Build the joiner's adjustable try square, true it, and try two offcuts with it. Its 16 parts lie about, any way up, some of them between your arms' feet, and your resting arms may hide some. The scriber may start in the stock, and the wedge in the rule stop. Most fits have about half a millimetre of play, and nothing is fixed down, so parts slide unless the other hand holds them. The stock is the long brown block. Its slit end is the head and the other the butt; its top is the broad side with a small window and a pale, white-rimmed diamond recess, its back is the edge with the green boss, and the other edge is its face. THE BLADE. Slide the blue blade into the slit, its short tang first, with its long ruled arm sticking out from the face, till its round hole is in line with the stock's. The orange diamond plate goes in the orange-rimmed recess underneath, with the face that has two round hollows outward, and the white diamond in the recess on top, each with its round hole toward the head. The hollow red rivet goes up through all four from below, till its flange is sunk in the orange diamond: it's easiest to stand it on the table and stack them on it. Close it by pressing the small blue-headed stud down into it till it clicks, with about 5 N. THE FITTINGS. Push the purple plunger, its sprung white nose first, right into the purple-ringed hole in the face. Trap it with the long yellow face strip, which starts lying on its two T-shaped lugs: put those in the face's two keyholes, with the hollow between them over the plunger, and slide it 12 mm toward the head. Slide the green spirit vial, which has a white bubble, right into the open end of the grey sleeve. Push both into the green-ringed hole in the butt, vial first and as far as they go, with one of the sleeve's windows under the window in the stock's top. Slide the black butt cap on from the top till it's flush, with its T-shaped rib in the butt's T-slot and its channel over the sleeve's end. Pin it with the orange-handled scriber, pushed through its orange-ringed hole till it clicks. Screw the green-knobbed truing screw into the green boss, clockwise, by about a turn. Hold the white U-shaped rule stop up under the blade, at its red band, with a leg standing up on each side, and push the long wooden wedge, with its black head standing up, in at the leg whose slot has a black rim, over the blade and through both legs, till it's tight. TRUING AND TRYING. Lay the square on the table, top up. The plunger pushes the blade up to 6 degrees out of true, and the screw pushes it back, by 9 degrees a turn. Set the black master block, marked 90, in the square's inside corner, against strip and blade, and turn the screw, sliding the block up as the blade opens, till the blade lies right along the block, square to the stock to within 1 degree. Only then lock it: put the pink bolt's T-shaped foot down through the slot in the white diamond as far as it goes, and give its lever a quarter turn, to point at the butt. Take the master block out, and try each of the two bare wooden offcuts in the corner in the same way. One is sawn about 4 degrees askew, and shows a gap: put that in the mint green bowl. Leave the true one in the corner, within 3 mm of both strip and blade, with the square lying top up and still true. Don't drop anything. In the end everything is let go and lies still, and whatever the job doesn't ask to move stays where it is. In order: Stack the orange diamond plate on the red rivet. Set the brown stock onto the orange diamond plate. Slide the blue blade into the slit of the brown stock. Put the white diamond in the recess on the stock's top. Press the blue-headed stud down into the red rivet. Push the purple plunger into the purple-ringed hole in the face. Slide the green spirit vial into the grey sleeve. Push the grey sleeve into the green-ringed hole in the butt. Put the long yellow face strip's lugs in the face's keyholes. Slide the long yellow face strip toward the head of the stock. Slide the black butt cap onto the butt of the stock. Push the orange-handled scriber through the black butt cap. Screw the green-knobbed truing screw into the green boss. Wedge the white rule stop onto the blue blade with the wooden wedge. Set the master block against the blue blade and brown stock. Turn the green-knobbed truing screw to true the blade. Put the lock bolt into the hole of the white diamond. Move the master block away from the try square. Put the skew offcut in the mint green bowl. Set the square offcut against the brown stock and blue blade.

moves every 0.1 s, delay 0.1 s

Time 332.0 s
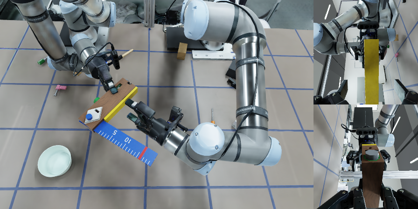C560 R469644343554499416502400503031 L478644331419499559498600498088

L505454497
L503463498
L502475500
L501486500
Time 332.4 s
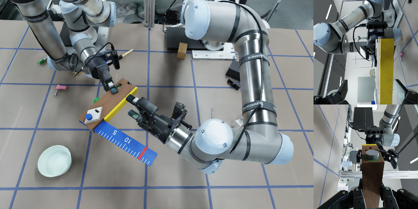C560 R469644343554499416502400503031 L479635330419499559498600499088

L501492500
L501495500
L501497500
L501498499
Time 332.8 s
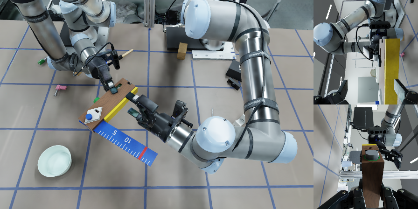C560 R469644343554499416502400503031 L479633330419499559498600499088

hold
hold
hold
hold
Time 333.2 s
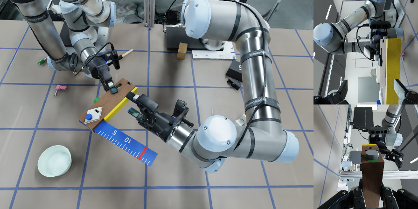C560 R469644343554499416502400503031 L479632330419499559498600498088

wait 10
L500499502
L499497504498502497500
L497494509496504494500
L496489513493507490500
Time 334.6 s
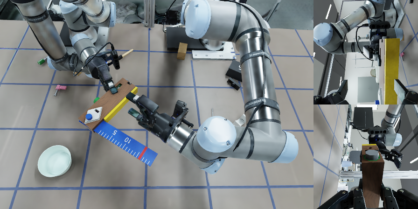C560 R469644343554499416502400503031 L479633330419501559499600498088

L494485517490509486500
L493482518488510482500
L492480517485509478500
L491477514482507475500
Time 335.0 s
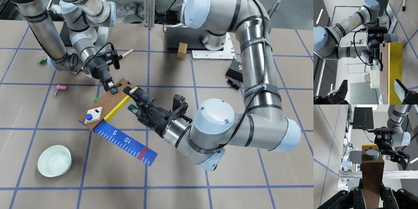C560 R469644343554499416502400503031 L478630334425515565511599489087

L490474509480504473500
L490471504478501472500
L490468498478497473500
L490466494477494475500
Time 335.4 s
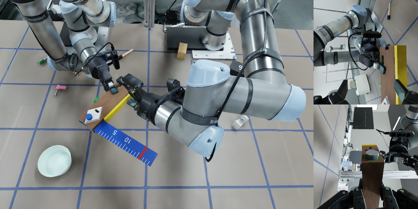C560 R469644343554499416502400503031 L476624336434542563532591472087

L490464491478491478500
L491464490480490481500
L492467490483490485500
L494474492487492490500
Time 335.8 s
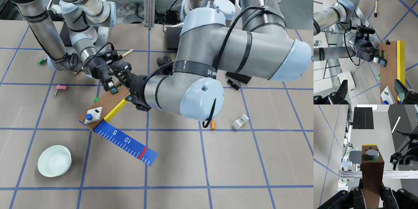C560 R469644343554499416502400503031 L473618334439561551547579461087

L496482495492494494500
L498488498495496497500
L499493500498498498500
L499495501
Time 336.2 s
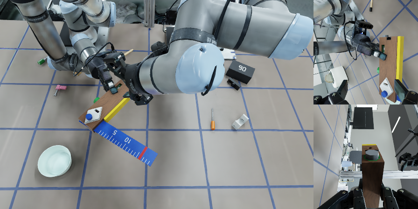C560 R469644343554499416502400503031 L472613333441569541555572458087

L500497501
L500497501
L500497500
L500498500
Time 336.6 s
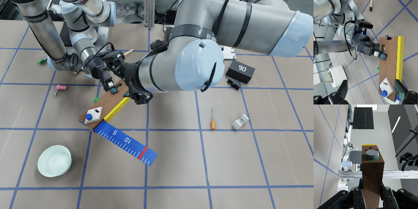C560 R469644343554499416502400503031 L472613333441570541556572458087

hold
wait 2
L499504502499501499500
L498514505497502494500
L496528509494503487500
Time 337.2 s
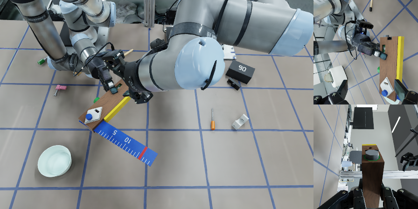C560 R469644343554499416502400503031 L472612333442570541556571457087

L494543513491505479500
L492555513487505472500
L491562511483504467500
L490563507478502465500
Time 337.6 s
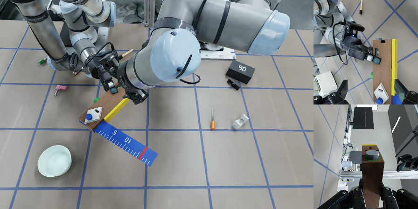C560 R469644343554499416502400503031 L471623336458583537566556449087

L490558502474500465500
L489550498472498468500
L489539495472497472500
L490528493475496477500
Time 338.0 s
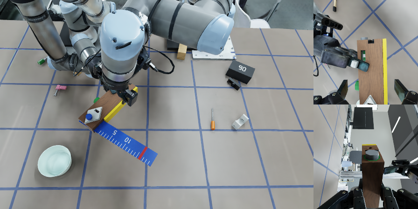C560 R469644343554499416502400503031 L468636337484597517577523440087

L492518494480496484500
L494511496487497490500
L497506498492498494500
L498504499496499497500
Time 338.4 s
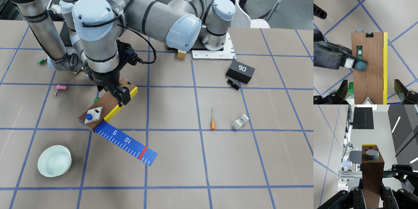C560 R469644343554499416502400503031 L466640335496600501580504440087

L499503500
L500502500
hold
hold
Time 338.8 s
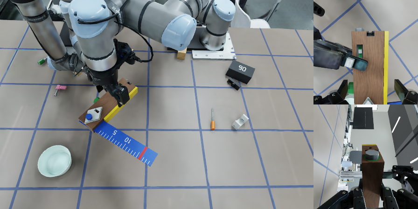C560 R469644343554499416502400503031 L466641335498600499580501441087

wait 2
L500502500
L500504500
L500506500
L500507500
L500508500
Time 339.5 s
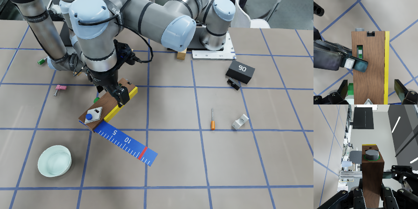C560 R469644343554499416502400503031 L466642335498600499580501441087

L500508500
L500507500
L500507500
L500506499
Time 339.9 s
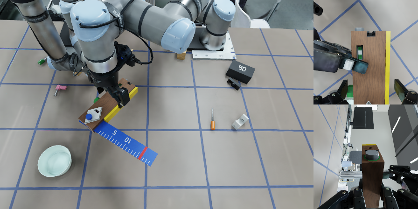C560 R469644343554499416502400503031 L466643335498600499580501441087

L500506499
L500506499
L500506499
L500506500
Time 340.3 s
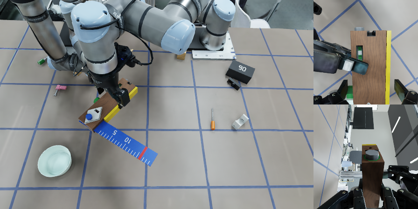C560 R469644343554499416502400503031 L466644335498600499580501441087

L500507500
L500507500
L500507500
L500507499
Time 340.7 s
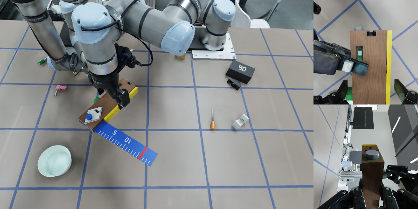C560 R469644343554499416502400503031 L466645335498600499580501441087

L500507499
L500506499
L500506499
L500505500
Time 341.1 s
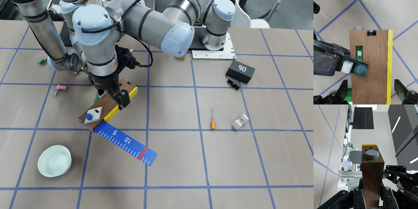C560 R469644343554499416502400503031 L466646335498600499580501441087

L500504500
L500503500
L500503500
L500502499
hold
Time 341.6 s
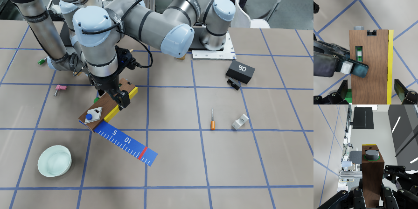C560 R469644343554499416502400503031 L466647335498600499580501441087

hold
hold
hold
hold
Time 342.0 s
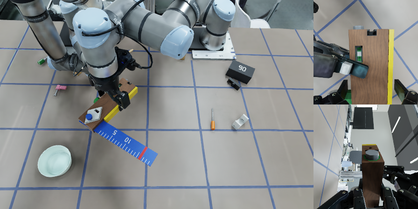C560 R469644343554499416502400503031 L466647335498600499580502441087

L500499500500500500460
L500499500500500500460
L500500500500500500460
hold
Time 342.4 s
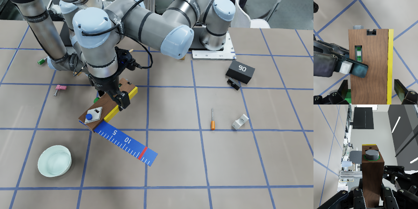C560 R469644343554499416502400503031 L466647335498600499580502441071

L500500500500500500460
L500500500500500500460
L500500500500500500460
hold
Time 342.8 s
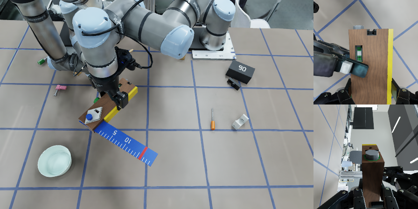C560 R469644343554499416502400503031 L466647335498600500580502441071

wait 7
R500500500500500500528
R500500500500500500528
R500500500500500500528
R500500500500500500528
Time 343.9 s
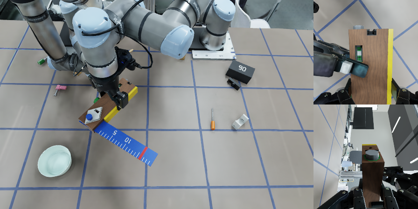C560 R469644343554498416502400503035 L466647335498600500580502441071

R500501500500500500521
R500501500500500500507
hold
hold
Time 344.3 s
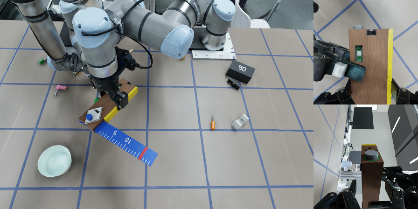C560 R469644343554498416502400503059 L466647335498600500580502441071

R496502505501500500500
R493502509502500501500
R489502514
R487501517
R486500519502500502500
R485500520
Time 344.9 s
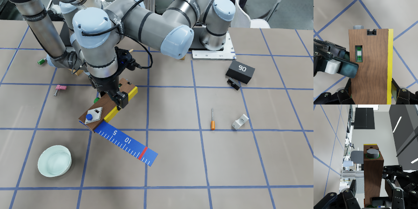C560 R466645346554500416503400501059 L466647335498600500580502441071

R485500520502500502500
R488500516
R487502514505499504500
R485504512509499507500
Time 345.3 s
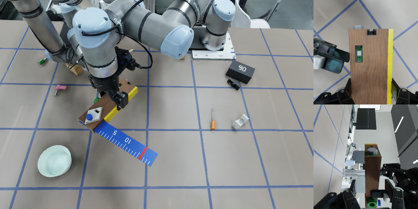C560 R464645350554502416504400500059 L466647335498600500580502441071

R482506511512499509500
R485505508511499508500
R484506508513499509500
R483507509514499510500
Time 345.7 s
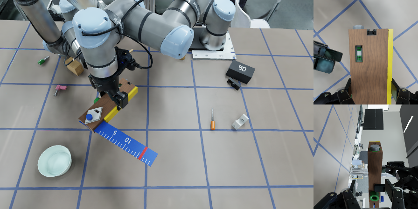C560 R460647353554513417510401491059 L466647335498600500580502441071

R482508509515499511500
R481510510517499513500
R480511510518499514500
R481511510517499513500
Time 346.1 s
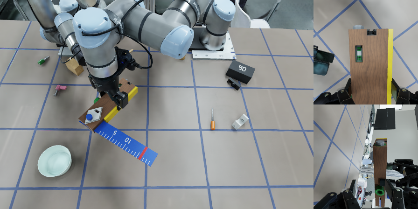C560 R455649354553528420519404479059 L466647335498600500580502441071

R480511510518498514500
R480511511518498514500
R482510510517498513500
R481510510518499513500
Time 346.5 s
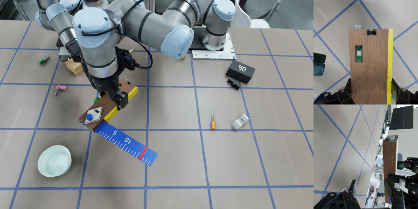C560 R450652357549548427531412463059 L466647335498600500580502441071

R481510510519499514500
R483509509517499513500
R483509509518498514500
R482509509519498514500
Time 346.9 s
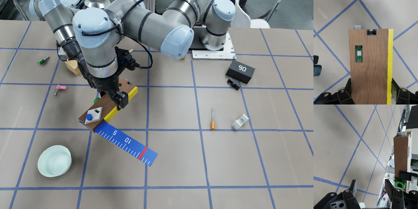C560 R446654358544562435539421452059 L466647335498600500580502441071

R484508508517498513500
R483508508518499513500
R482509508518499514500
R484507507516499513500
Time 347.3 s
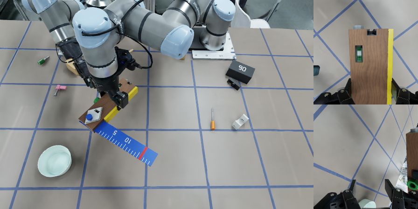C560 R442657360537575446548434442059 L466647335498600500580502441071

R483508507517499513500
R482508507517498513500
R483507507517499513500
R484508507516499512500
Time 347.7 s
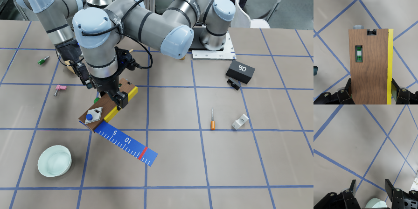C560 R438659362529586458555449434059 L466647335498600500580502441071

R485507507516499512500
R485507506515499511500
R487506505513499510500
R488505505512499509500
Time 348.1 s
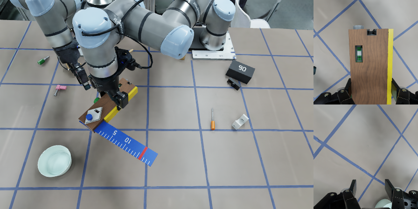C560 R434661364521593471560464428059 L466647335498600500580502441071

R489505504511499509500
R490504504510499508500
R491504504509499507500
R491504503509499506500
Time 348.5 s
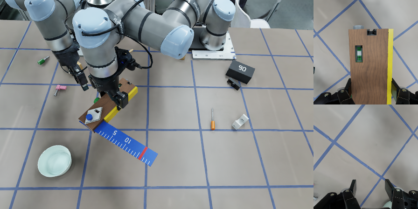C560 R431663365513597481563477426059 L466647335498600500580502441071

R492503503508499506500
R494503502507500505500
R494502502506500504500
R495502502505500504500
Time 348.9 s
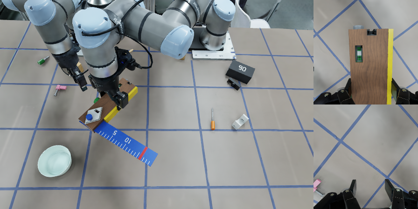C560 R429664366509599488564485425059 L466647335498600500580502441071

R495502502505500504500
R496502502504500504500
R496501501504500503500
R496501501504500503500
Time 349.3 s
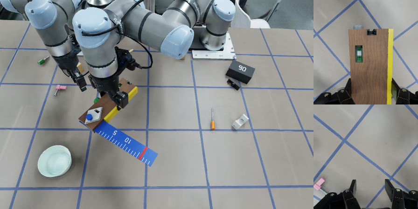C560 R428664366506599491564489424059 L466647335498600500580502441071

R496501501504500503500
R496501501504500503500
R496501502504499503500
R496501502504499503500
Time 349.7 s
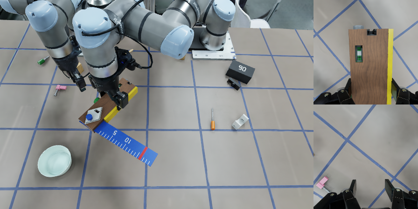C560 R427665366504600494565493424059 L466647335498600500580502441071

R496501502504499503500
R497501501503500503500
R497502501503500503500
R497501501503500502500
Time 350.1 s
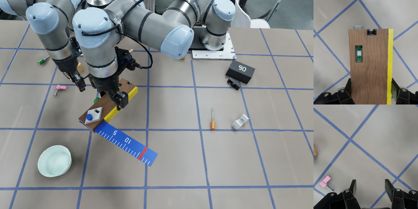C560 R426665367501600498565498424059 L466647335498600500580502441071

R498501501
hold
hold
hold
